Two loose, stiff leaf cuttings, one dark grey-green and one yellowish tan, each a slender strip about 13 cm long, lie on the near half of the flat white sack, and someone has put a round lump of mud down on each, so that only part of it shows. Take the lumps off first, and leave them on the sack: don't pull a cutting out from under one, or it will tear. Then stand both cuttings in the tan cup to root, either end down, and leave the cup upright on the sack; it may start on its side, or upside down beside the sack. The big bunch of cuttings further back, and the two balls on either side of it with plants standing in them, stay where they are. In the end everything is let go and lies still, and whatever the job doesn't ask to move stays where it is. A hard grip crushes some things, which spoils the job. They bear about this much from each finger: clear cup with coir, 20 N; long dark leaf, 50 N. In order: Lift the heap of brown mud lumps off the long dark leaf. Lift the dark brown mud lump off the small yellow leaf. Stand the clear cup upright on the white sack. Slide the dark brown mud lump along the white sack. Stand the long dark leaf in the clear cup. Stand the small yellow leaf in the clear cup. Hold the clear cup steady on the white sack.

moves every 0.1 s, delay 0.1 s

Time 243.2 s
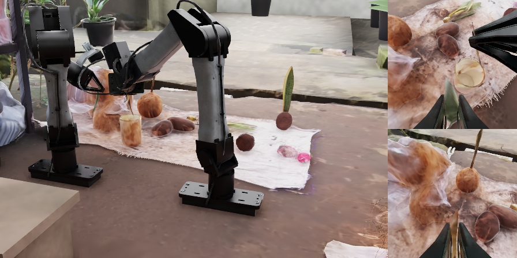C519 R447577579494533594600500506010 L427583578571558541553496415015

R496489504505501503500 L502500499
R497492503504501502500
R498495502
R499498501
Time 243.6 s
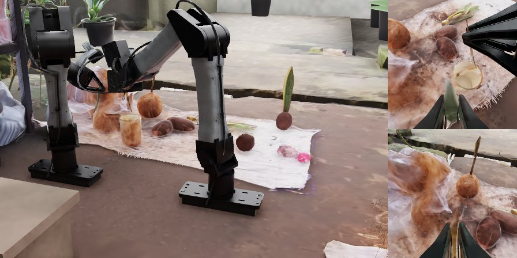C519 R446574580495528596600503505010 L427583577572556541552495415015

hold
hold
hold
hold
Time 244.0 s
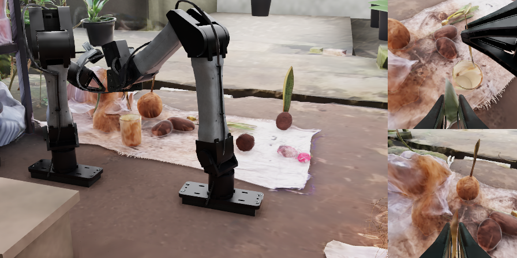C519 R446574580495527596600503505010 L427583577572556541552495415015

R499514499
R498527499
R499542498
R502550496
R503538497
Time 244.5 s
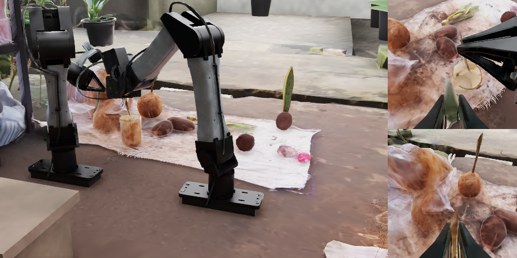C519 R445581580495527596600502505010 L427583577572556541552495415015

R502527498
R501519499502500503500
R502521498
R504524497
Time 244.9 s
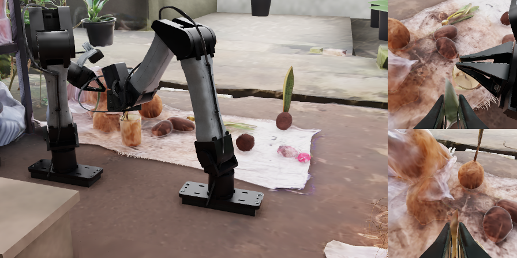C519 R445590580495527596600503505010 L427583577572556541552495415015

R504519497
R503515497
R503513497
R504515497
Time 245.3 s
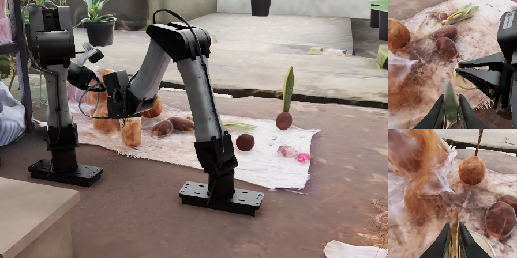C519 R445595580494526596600504505010 L427583577572556541552495415015

R505517496
R505518496
R505517496
R504514496
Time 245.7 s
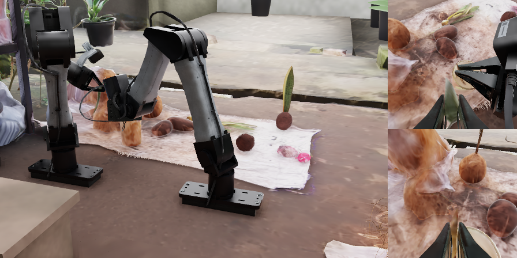C519 R445597580494526596600504505010 L427583577572556541552495415015

R505511496
R505508496
R505508496
R505509496
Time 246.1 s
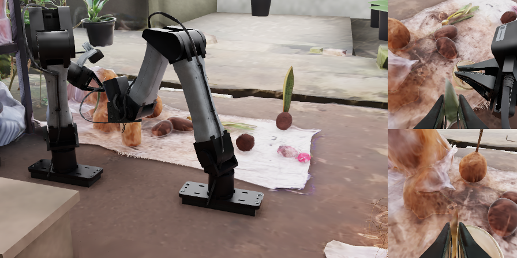C519 R444598580494526596600504505010 L427583577572556541552495415015

R505509496
R504508496
R502505498
R502503499
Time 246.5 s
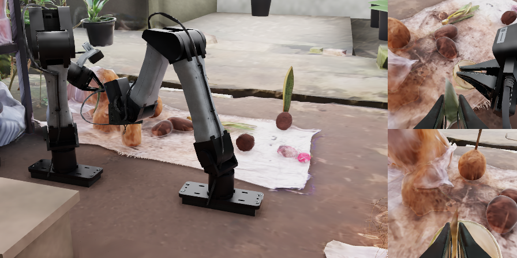C519 R445599580494526596600504505010 L427583577572556541552495415015

R502503499
R501503499
R501503499
R501503499
R501503499
R501503499
R501503499
R501503499
R501503499
R501503499
R501503499
R501503500
R501502500
R501502500
R501502500
R501502500
R501502500499500499518
R501502500499500499518
